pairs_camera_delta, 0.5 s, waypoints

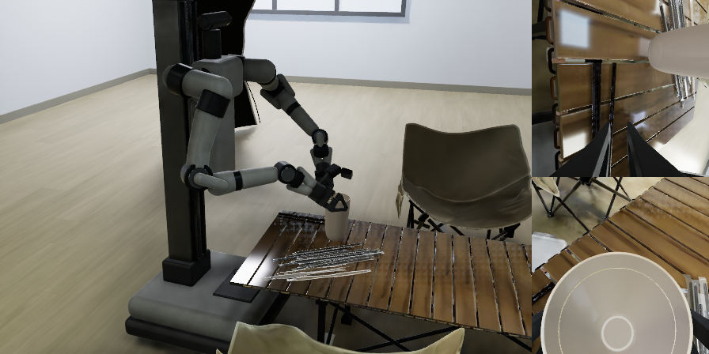R 245 91 1917, 74 42 54, 44 31 -84, 82. L 225 75 2117, 4 87 -48, -16 -47 -87, 14. Base. Camera 875, 0 -94 -34

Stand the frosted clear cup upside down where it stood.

R: position x=+21 y=-21 z=-30 rotation rx=+12.7 ry=+4.1 rz=+0.3 grip=-11 | L: position x=+3 y=-2 z=-2 rotation rx=-0.5 ry=-0.2 rz=-0.3 grip=+5 | base forward=+0 left=+0 turn_left=+0.0
